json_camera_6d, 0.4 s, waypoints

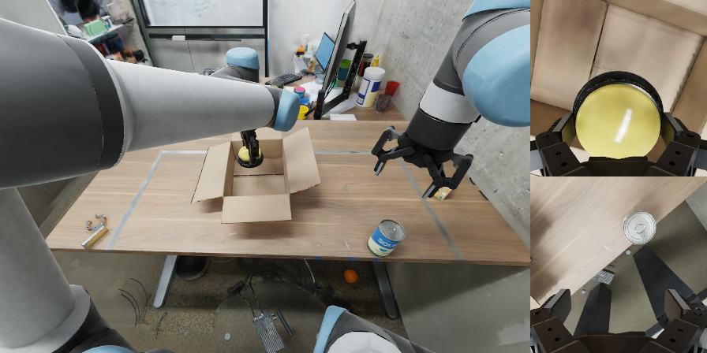R 276 11 445, -1 72 70, 73 48 -48, 85. L -51 -75 718, 0 69 72, 32 68 -66, 76. Camera 637, -1 -69 -72
{"right": {"position": [0.276, 0.011, 0.445], "rotation": [0.682, -0.505, 0.530, 0.732, 0.480, -0.484], "gripper": 0.085}, "left": {"position": [-0.051, -0.075, 0.718], "rotation": [0.947, -0.235, 0.221, 0.322, 0.682, -0.656], "gripper": 0.076}}

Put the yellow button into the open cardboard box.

{"right": {"position": [0.276, 0.011, 0.445], "rotation": [0.682, -0.504, 0.530, 0.732, 0.480, -0.484], "gripper": 0.085}, "left": {"position": [-0.039, -0.045, 0.757], "rotation": [0.946, -0.236, 0.222, 0.324, 0.681, -0.656], "gripper": 0.035}}
